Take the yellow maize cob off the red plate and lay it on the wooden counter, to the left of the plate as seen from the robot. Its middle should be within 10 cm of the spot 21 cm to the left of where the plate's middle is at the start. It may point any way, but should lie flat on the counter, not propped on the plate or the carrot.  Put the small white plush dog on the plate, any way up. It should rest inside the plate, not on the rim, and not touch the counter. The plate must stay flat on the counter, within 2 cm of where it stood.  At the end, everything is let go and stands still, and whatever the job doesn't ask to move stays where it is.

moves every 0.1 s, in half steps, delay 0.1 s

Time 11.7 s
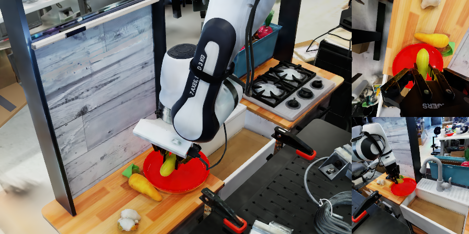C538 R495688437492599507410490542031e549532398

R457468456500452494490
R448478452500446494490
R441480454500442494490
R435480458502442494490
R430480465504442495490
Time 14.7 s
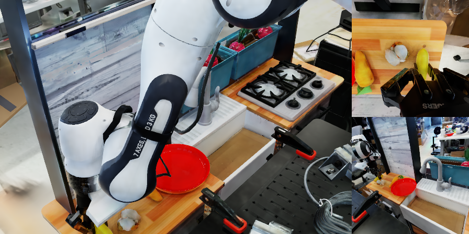C538 R455701396497600501433499426031e532550385

R475508527506494502490
R475502527506494502490
R477500527506494502490
R477498527506494502490
R477496527506494502519
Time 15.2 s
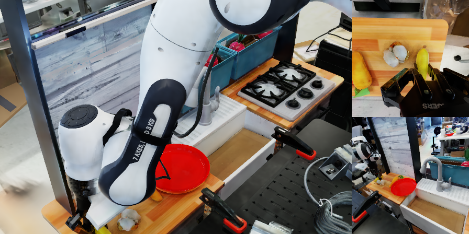C538 R454703396497600502433499426031e532552385

R481498523504496501519
R490500515503498499519
R497502507501498498512
hold
hold
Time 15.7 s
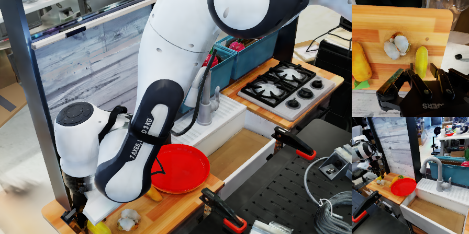C538 R451702400496600504435501424049e532554385

R501498496
R501498496
R501496496
R501496496
R501496496
R501496498
hold
